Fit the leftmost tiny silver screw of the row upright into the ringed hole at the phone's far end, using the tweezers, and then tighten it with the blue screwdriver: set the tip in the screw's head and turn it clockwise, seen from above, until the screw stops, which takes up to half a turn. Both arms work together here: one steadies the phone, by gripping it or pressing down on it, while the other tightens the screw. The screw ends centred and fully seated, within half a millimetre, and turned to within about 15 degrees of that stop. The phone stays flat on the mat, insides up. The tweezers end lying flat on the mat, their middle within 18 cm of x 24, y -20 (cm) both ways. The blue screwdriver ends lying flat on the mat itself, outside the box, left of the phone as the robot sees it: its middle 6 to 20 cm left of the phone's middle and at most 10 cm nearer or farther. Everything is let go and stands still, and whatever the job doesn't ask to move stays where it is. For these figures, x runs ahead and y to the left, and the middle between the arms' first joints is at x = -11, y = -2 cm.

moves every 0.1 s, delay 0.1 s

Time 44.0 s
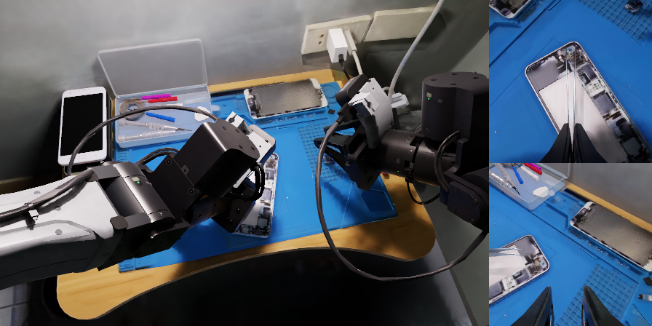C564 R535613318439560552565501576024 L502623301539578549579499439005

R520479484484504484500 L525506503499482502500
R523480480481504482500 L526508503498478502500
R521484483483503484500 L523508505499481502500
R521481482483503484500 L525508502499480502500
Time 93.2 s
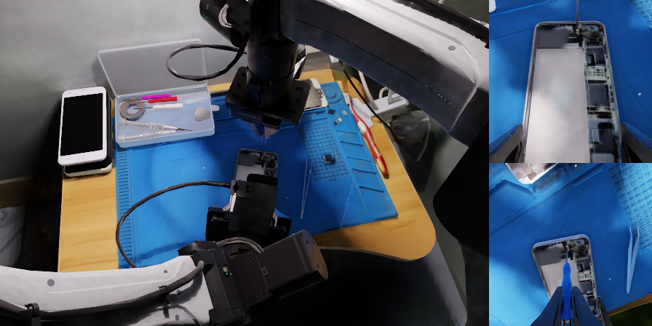C564 R513616319503600497596496473008 L506635293511564576599499486072

R499492500500424502493
R499492500499420502493
R499492500499418502493
R499492499499422502493
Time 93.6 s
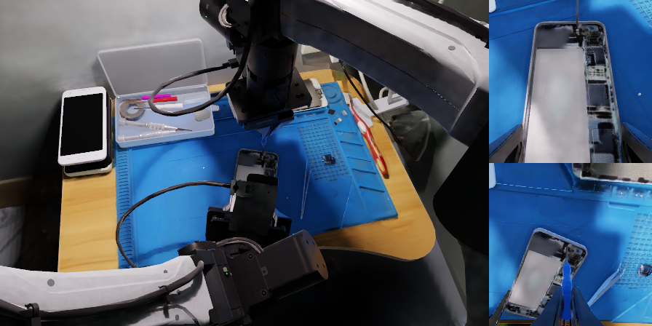C564 R513616321503600498592498539008 L506635293511564576599499486072

R499492498498427502493
R499493498498440502493
R498494498498451502493
R498494497498460502493
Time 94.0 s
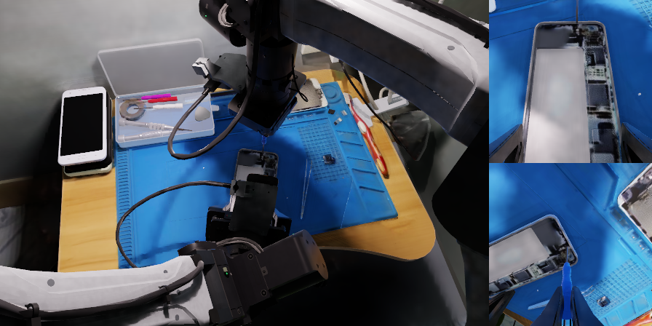C564 R513616323503600498551500586008 L506635293511564576599499486072

R498494497498465502493
R498494497499475502493
R498494497499483502493
R498494496499490502493
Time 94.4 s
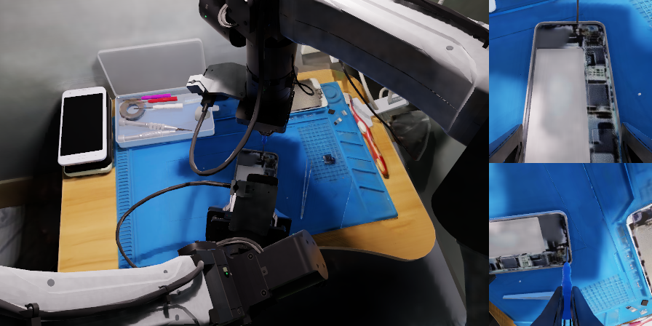C564 R512616323504600499525500597008 L506635293511564576599499486072

R499494495498493502493
R499494495498495502493
R499494494498496502493
R499494495498497502493
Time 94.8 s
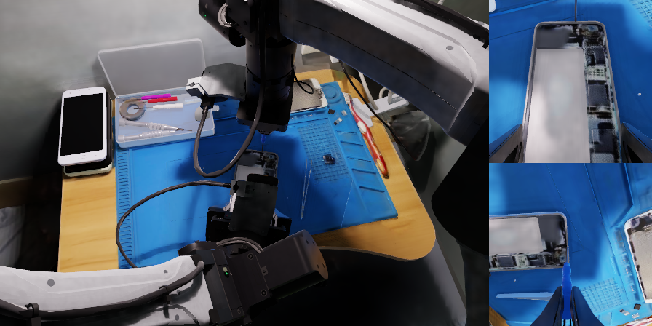C564 R512616324503600500519500598008 L506635293511564576599499486072

R500494495
R500494495
R499494495
R499494497
